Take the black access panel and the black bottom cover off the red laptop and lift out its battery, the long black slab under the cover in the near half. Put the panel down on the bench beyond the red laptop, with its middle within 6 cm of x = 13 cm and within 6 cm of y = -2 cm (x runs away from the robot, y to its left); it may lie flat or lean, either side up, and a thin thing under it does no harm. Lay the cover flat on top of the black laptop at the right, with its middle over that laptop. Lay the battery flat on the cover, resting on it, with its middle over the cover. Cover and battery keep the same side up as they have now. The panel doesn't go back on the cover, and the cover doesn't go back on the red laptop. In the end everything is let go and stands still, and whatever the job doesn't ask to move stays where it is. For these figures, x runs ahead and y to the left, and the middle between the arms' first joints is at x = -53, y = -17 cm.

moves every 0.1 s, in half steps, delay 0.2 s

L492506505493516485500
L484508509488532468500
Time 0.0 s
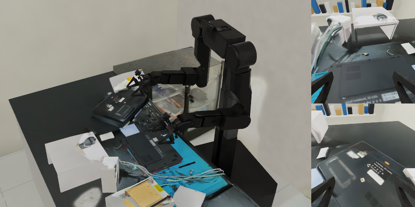C534 R461778694412536469466498594099e572775744 L501778586412536469467500594099e617775614

L478498496481538465500
L473494492482536468500
L475506504485536465500
L476512506486538463500
L476510502483538464500
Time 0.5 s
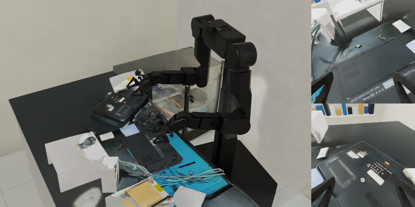C534 R461778694412536469466498594099e572775744 L497781590421561490501516599099e610770598

L476508496483536464500
L477512498484536462500
L477512498484536462500
L477514498484536462500
L477514498484536462500
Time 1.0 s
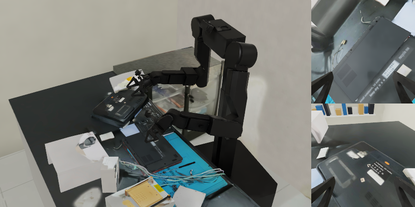C534 R461778694412536469466498594099e572775744 L492784593445583505541522588099e594761582

L477516498485534460500
L478516496485534460500
L479518499485534460500e406420466
L480518503485534460500e401414473
L485524495481534463500
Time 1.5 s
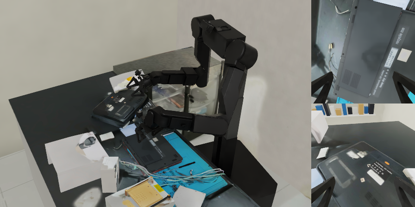C534 R461778694412536469466498594099e572775744 L488787595478597507574512566099e573748574

L487530489485526465500
L488552509495514479500e439460516
L487568525501504492500e460480517
L503546499494502494500
L504518499
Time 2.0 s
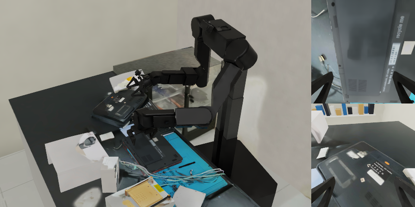C534 R461778694412536469466498594099e572775744 L484795594498600500587501549099e557735573

L496502511
L495500513
L495500513
L495500513
L496500511
L497500508
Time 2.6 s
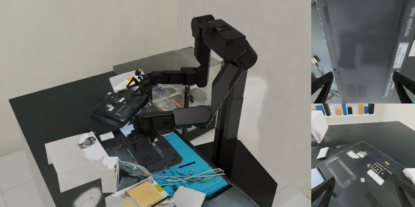C534 R461778694412536469466498594099e572775744 L485798593501600500587500550099e555734573

hold
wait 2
L506506506497500508500
L510510512493502514500
L517510517496504511500
L517512500
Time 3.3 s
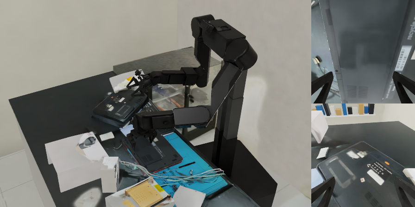C534 R461778694412536469466498594099e572775744 L484799596496600497587505549099e556735574

L509512480e506486483
L506512477e502482484
L507510475
L501510479
L501512479
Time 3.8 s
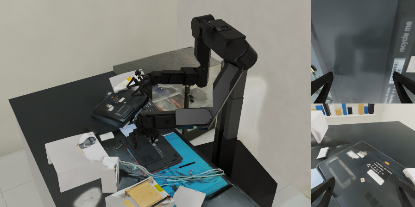C534 R461778694412536469466498594099e572775744 L486802599494600497588507547099e557737574

L503508480
L505506481
L508506479
L507506481
L507508481
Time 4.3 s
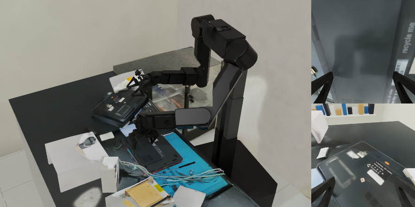C534 R461778694412536469466498594099e572775744 L485803598493600498588507547100e557736574

L505506485
L506506483
L505506485
L505506485
L505506485
L505506485
L505506485
L505506485
L505506485
L505506485
L500506487
L495508492
L492508493
L495508492
L493506491
L496510492503496491500
L498516493509496482500
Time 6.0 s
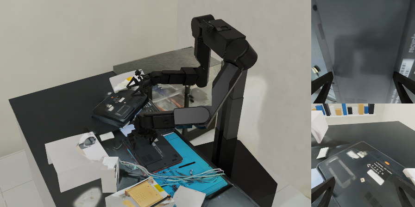C534 R461778694412536469466498594099e572775744 L483803597493600497588507547100e555735575

L500514494507496486500
L501510492500496494500
L505506493
L504506495
L504506495
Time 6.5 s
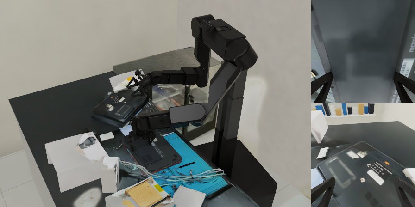C534 R461778694412536469466498594099e572775744 L483804597500600500588499547100e551732577

L504506495
L504506495
L504506495
L504506495
L504506495
L504506495
L504506495
L504506495
L504506495500496500488
L504506495500496500488
L503506497501496498489
L504504499500496500491
L505504498500496500491
L504504499503496499491
L497492501
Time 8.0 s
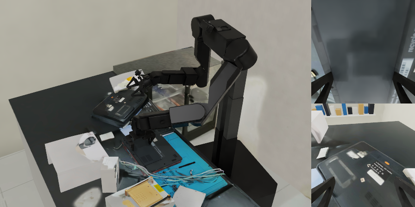C534 R461778694412536469466498594099e572775744 L482804597500600499588500548097e551732577

L492480497
L494468494
L493456495
L485444501502500505490
L485442501504502508490
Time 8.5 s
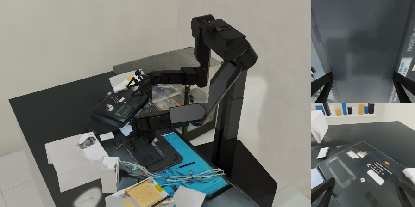C534 R461778694412536469466498594099e572775744 L484802596505600499587497550097e550732576

L491460497504500508490e504476478
L494476494e502480482
L500486489
L500490500
L499492502
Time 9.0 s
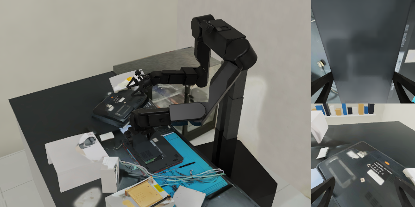C534 R461778694412536469466498594099e572775744 L482796595502600500586499550097e550729574

L499492502
L501494498
L501496498
hold
hold
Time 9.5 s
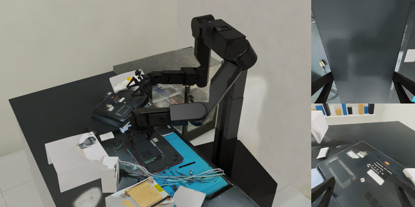C534 R461778694412536469466498594099e572775744 L482795596501600500587499550097e551729574

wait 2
L471498492494500511490
L440496484488500521490
L439492486487500519490
L434494493487500519490
L430502500486502520490
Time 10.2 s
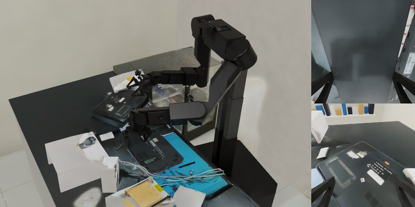C534 R461778694412536469466498594099e572775744 L474793591489599494586512550097e549727574

L441502504490502516490
L437498498487502519490
L429500491484500522490
L443504498488500517490
L440506502487502519490
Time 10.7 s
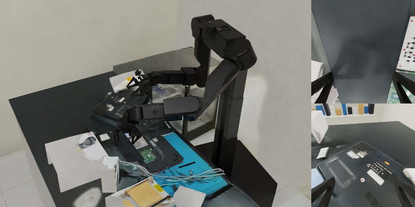C534 R461778694412536469466498594099e572775744 L458793587470594483581534547097e542722578

L437512496486502520490
L456514499490500511490
L479526505493500502490
L490536505
L497540503
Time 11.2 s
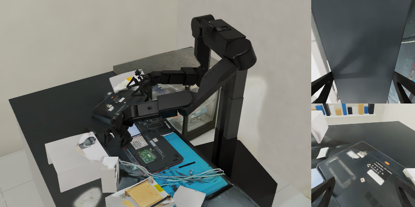C534 R461778694412536469466498594099e572775744 L446794586457587477576549543097e535720586

L498526506
L497520508
L497518509
L498520512
L497518514
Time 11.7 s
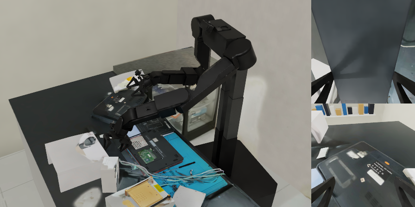C534 R461778694412536469466498594099e572775744 L446801584458587476576548544097e532720591

L498520512
L498520512
L500518513
L498510512
L498506510
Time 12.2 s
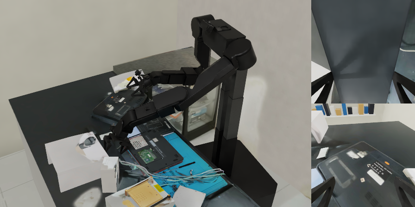C534 R461778694412536469466498594099e572775744 L446804585458588476576548544097e530720595

L498502510
L495502513
L495502513
L496500511e499504508
L495498513e501504503
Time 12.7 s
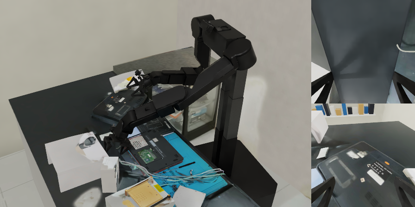C534 R461778694412536469466498594099e572775744 L446805584458588476576548543097e530720596

L499504515508496503490
L502504507
L503506503
L504506499
hold
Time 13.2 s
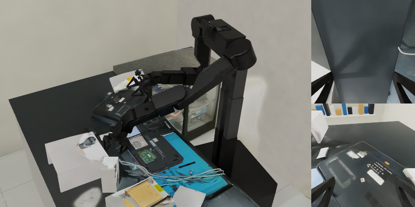C534 R461778694412536469466498594099e572775744 L445805585458587475576549543097e530720597

hold
hold
hold
hold
hold
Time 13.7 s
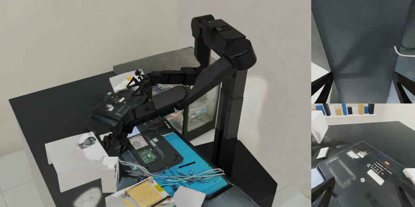C534 R461778694412536469466498594099e570775743 L445805586458587475576549543097e530721597

hold
R508498490506496477500 L500500500500500500514
R515496482511490453500
R506460472508488456500 L498476499
R494444475510488461500 L498452499
R501458473509486457500 L502436490505496504500
R505468474510486455500 L511438483508490503500
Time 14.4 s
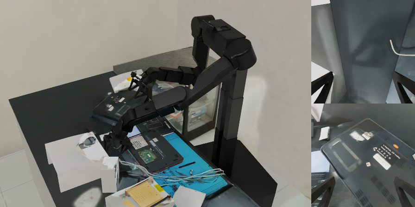C534 R466780691436571470461505592099e559773744 L446802587459588474577548542099e533722593

R504472476513488454500 L544464480518472502493
R503480475513488452500 L573488480529454502493
R499494497529480455500 L592506474532450499489
R499498502530484451500e292298586 L592504470532450499494
R505502487527484448500 L579488476531450503490
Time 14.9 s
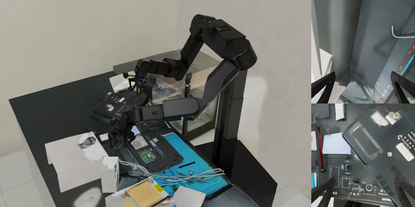C534 R471774683478592468456520588099e527757752 L459795581468592477559538571089e547730579

R494500487524486451500 L578484477530450505494
R498514452513496475490e428428446 L584490475529450502490
R494524428509502503490e455474426 L589496471530450500494
R516532393500498506486 L585492471529450502490
R524536375498494506492 L584490469527448501494
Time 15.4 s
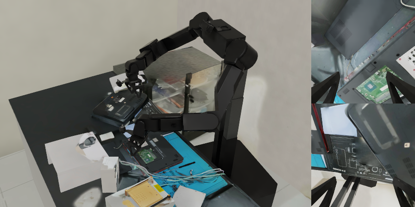C534 R472775674509597480457522587089e498729752 L480795576477597489518515597073e570745573

R511534383497498508486 L585490471530448500490
R504534389499502508491e486500397 L587492472530450500494
R504536389498502510486e490496394 L588492470527450501490e583506477
R506532389500498511492 L588492470527448501494e582496473
R508536390499500508486 L567510469514464497494
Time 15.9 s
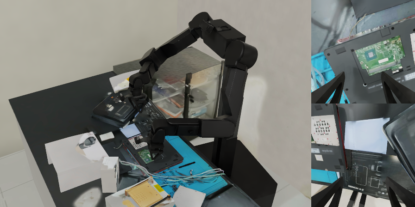C534 R477785645504597476453523585067e496734728 L501794571479598507469487594058e589753573

R508540390499502508491 L539534493513478500500
R501554426501502504493 L515528505509490499500
R502570460 L507516511507498498500e505482481
R496556499504504499500 L493504512e496478477
R502538513506506496500 L502500494497504497500
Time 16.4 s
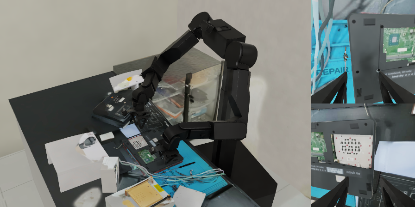C534 R478793621497596472449523583052e498736708 L511798568477597512451478584052e599754570

R507514505 L502496484
R502506501 L500496489
R502506501 L497496490
R502506501 L498496493
R504504499 L501500498
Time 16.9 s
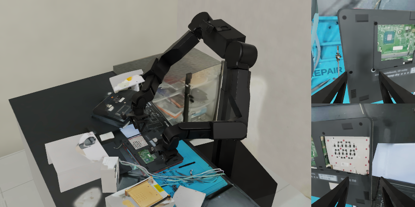C534 R478797623497597474452521585052e499737706 L511798568478597511453479586052e599752569

R504504499
R505502498
R504504499
R504504499
hold
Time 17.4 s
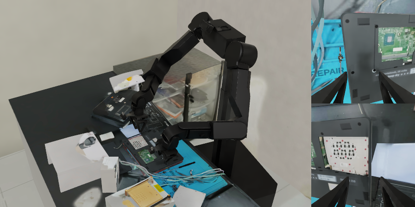C534 R478797623497597474452521585052e500737706 L510797567478597511453480586052e599751568

hold
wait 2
R502508490500498500500 L506510500500498500500
R504514482 L511518498
R507516481502498501500 L515522499501498498500
R505512491 L515520499e509484482
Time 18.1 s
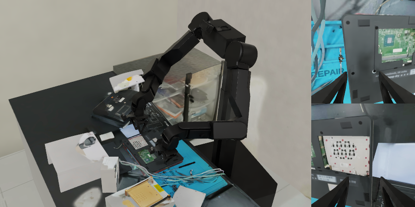C534 R479799621498597475452521585052e500738705 L510798567477597510452480585052e599751568

R500514500 L507516498e502478477
R496518505 L508514490495500496500
R499520504 L494510498
R504518501 L495514502
R502516501 L495518507e492492493
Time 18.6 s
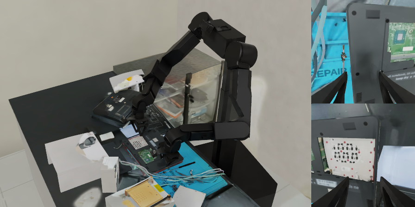C534 R479802620498597475451521585052e501738702 L513802566478597510451480585052e601749565

R500510500 L495514509e493488491
R499506502 L500506500
L499500496
hold
hold
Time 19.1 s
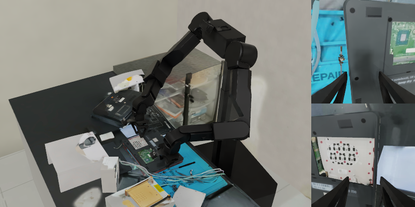C534 R479804620498597475451520585052e502739702 L513804567478597510451480585052e600748565

R506502494 L494500506
R510502489 L490500509
R514502484 L488500515
R511502487 L489500517
R512502485 L489502519e489494496
R517504483 L487504525e486494497
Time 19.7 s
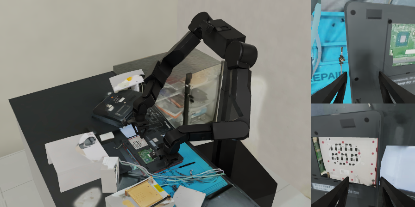C534 R480804619498597476452520585052e503739701 L512804567478597510450480584052e599747564

R521506482 L489506526
R523504483 L490506522
R523502483 L492504521
R523502483 L490502522
R523502483496494499500 L490502522
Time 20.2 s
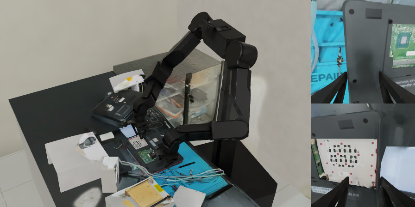C534 R480805619497597476453519586052e503739700 L512805567479597508449481584052e598746563

R523502483496496499500 L492502523
R523502483 L490502522
R523504483 L490502522
R523504485 L492504523
R523502483 L492502523
R523502483 L492502523
R523502485 L492504521
R523504485 L492504521
R523504485 L492504521
R523504485 L492504521
R521496484 L491496520
R519490482 L489488519
R517484483 L488480517
R517478483498494499500 L486476514
R515470482496494499500 L484470513
R514464480496494501500 L484466513500504506500e491480484
R510458478495494502500 L483462513500506506500e492476480
R511452476493492502500 L482456515500508506500
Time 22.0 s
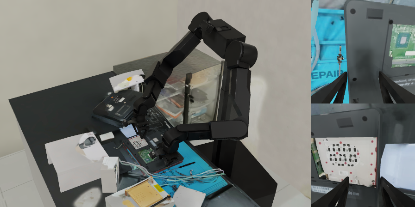C534 R481805620498598478454518587052e503739700 L512804568481598509446481582052e597745563

R504442476492492504500 L483454511500504506500
R496436482492494505500 L495460507
R489428483494494506500 L498458499
R486430491496496505500 L496450492e500464472
R482454498496498505500 L496464492e500468477
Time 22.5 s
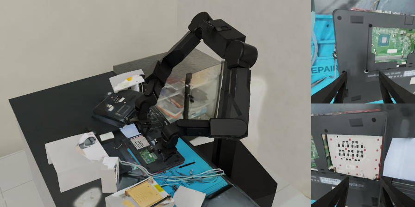C534 R484798617500597476452521585052e502738700 L510796570479597511450480584052e596742560

R482472502496498505500 L499480491495504502500
R485486507 L500494500
R485486507
R486486503
R486486503
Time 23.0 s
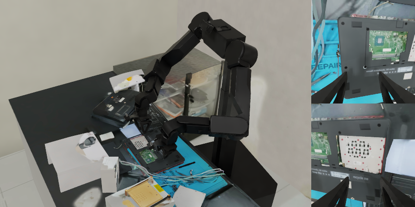C534 R484794616500597476451521585052e500736700 L509791569478597510450480584052e596738557

R486486503
R489488500
R494492498
hold
hold
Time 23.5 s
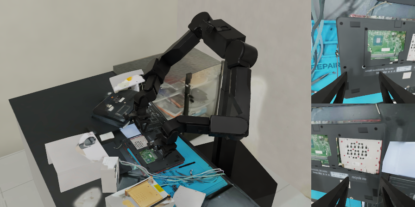C534 R482792617498597475451521585052e500735702 L509791569478597511450480584052e597738557

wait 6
R498506510489502494488 L511508487512500507488
R495512519477504487488 L520516475523502513488
R497516526483506488494 L524518464514496507494
R505534534488506485490 L521516461513494505490
R513526516484502486490 L511512476516500508490
R513522516484504486494 L516516468515496505494e524492494
